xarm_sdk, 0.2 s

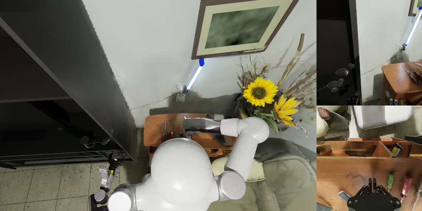R 346 -147 28, 0 1 -100, 15 99 1, 2. L 254 321 145, 93 -28 -25, -29 -96 1, 69. Camera -1 58 1234, 47 -3 -88, -10 -99 -2
right.set_servo_cartesian([346.3, -146.6, 27.9, 179.7, 0.0, 171.3])
right.set_gripper_position(29)
left.set_servo_cartesian([254.4, 321.3, 144.9, 177.0, -75.5, -13.8])
left.set_gripper_position(849)

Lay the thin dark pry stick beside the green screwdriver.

right.set_servo_cartesian([342.0, -140.8, 18.1, 179.8, 0.2, 170.8])
right.set_gripper_position(0)
left.set_gripper_position(850)
